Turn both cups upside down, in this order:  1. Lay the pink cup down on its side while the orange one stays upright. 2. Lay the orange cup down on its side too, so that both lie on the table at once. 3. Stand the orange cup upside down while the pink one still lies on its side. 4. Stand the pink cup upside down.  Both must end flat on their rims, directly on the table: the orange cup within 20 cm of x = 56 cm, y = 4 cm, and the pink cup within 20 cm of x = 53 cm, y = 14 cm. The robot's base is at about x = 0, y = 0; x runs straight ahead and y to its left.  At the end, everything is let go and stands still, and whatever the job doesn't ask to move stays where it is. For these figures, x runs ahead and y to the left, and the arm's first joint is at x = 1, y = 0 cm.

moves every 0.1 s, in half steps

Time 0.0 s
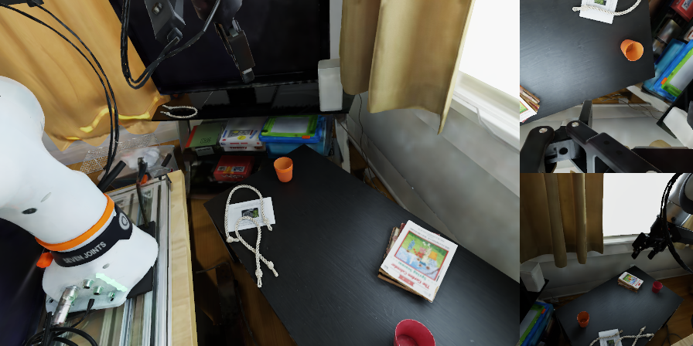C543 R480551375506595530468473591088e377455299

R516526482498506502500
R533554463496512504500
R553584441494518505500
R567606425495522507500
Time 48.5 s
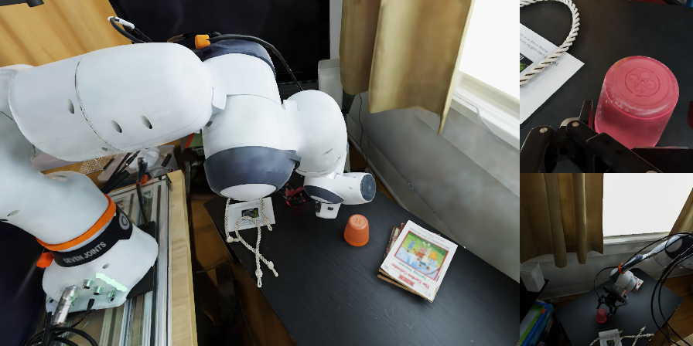C543 R499682408448561560575499567088e484544321

R546378437
R538360436
R521362444498496504500
R506370451496496504500
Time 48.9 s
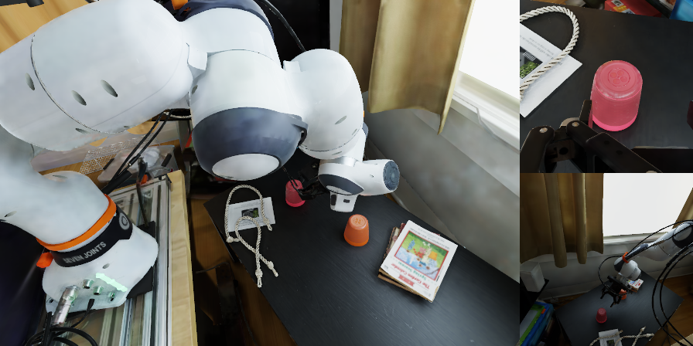C543 R508668402448561560574497567088e486533317

R491406467496498504500
R482440480497498506500
R479464488497498506500
R479478492497500506500
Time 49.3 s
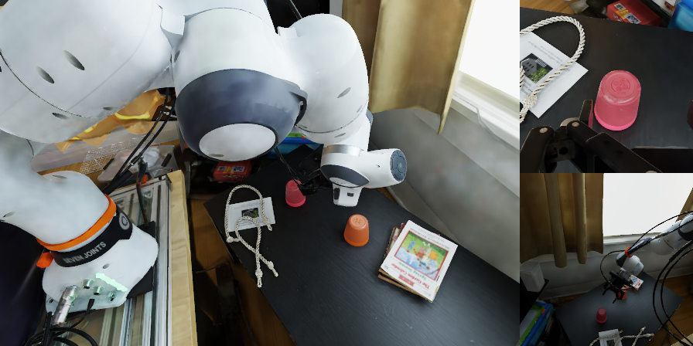C543 R508659399448562558573498568088e485523315

R485480491497500506500
R489480491
R495480492
R495480492
R495480492
R495480492
R495480492
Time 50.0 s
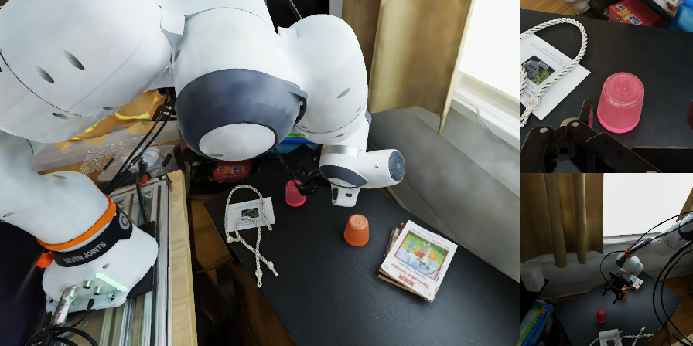C543 R507659399447562558573498568088e485523315

R495480492
R495480492
R495484492
R497490492
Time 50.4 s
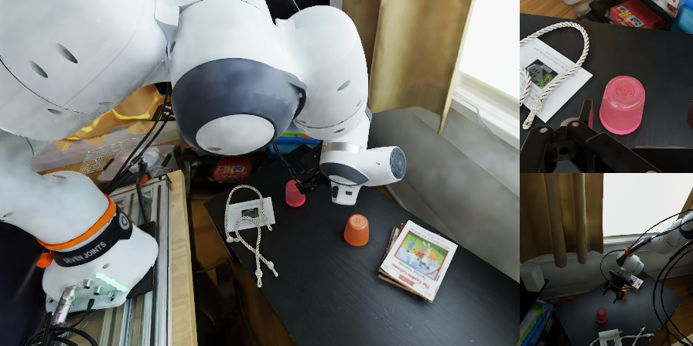C543 R507657398446561558573500568088e485521315

R497496494
hold
hold
R500504502
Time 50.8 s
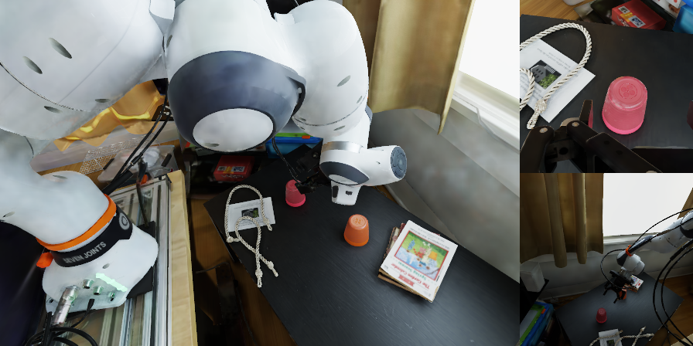C543 R506656398446562557573501568088e485520315

R500504502
R502504502
R502504502
R502504502
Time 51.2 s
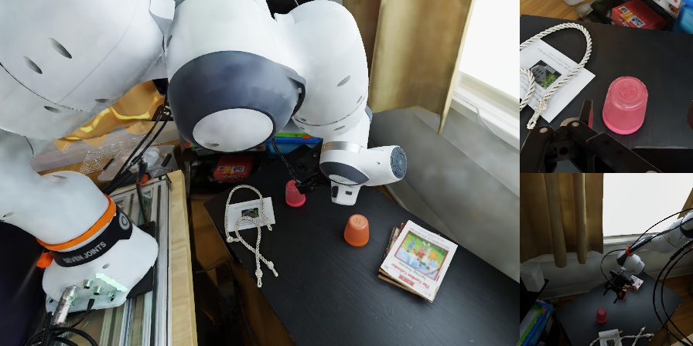C543 R506656398446562557573501568088e485520315

R502504502
R502504502
R502504502
R502504502
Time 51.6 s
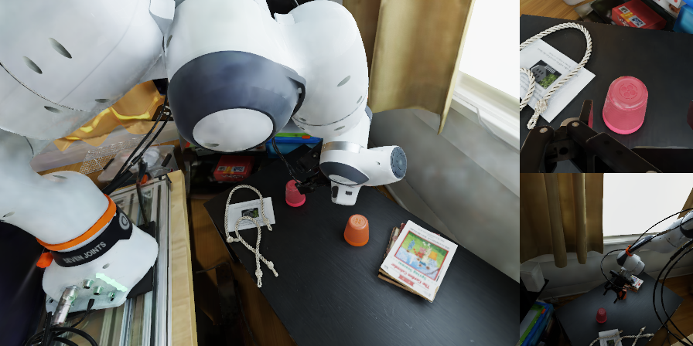C543 R506656398446562557573501568088e485520315

R502504504
R502504504
R502504504
R502504504
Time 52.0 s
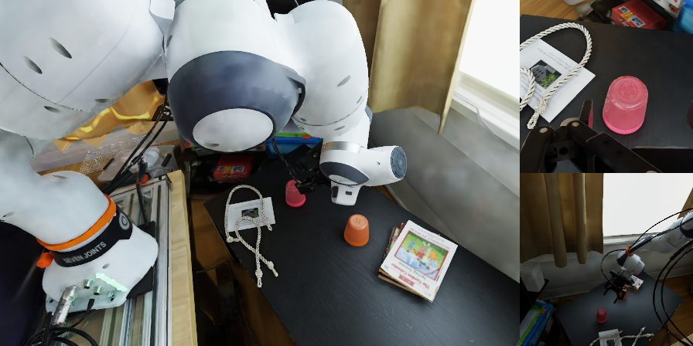C543 R506656397446562557573501568088e485520315

R502504504
R502504504
R502504504
R502504504
done
